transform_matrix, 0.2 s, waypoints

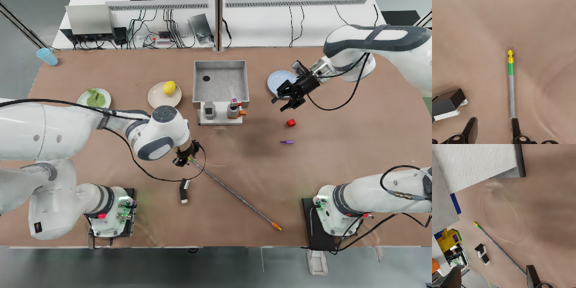R 380 -248 246, -34 68 -65, -18 -72 -67, 66. L 170 141 135, -13 -8 -99, 75 -66 -5, 34. Camera -54 20 937, 35 1 -94, -1 -100 -1
right matrix: 0.925 -0.176 -0.337 0.380 0.111 -0.723 0.682 -0.248 -0.363 -0.668 -0.649 0.246; gripper: 0.066
left matrix: 0.645 0.753 -0.128 0.170 0.751 -0.656 -0.076 0.141 -0.142 -0.047 -0.989 0.135; gripper: 0.034

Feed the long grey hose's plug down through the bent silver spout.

right matrix: 0.907 -0.083 -0.414 0.392 0.174 -0.820 0.545 -0.283 -0.385 -0.566 -0.729 0.212
left matrix: 0.626 0.778 -0.057 0.163 0.777 -0.628 -0.040 0.114 -0.067 -0.019 -0.998 0.104
